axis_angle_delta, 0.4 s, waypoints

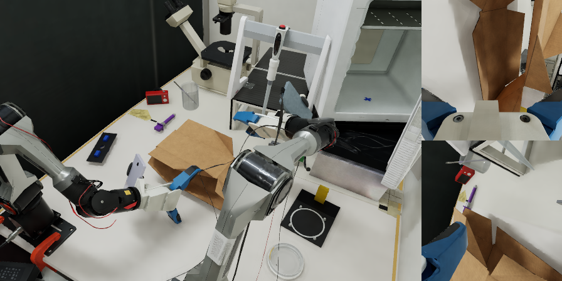R 479 -148 194, 39 80 -45, 28 -57 -77, 50. L 257 -88 65, 79 -31 -53, 53 -11 84, 27. Camera -208 -416 820, 63 35 -69, 48 -88 -1

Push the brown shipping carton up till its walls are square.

right position: 0.0 0.1 0.0; rotation: 0.50 -0.82 -0.28 0.2; gripper: 5.0
left position: 0.2 -0.4 -1.2; rotation: -0.44 0.61 0.66 4.3; gripper: 2.6
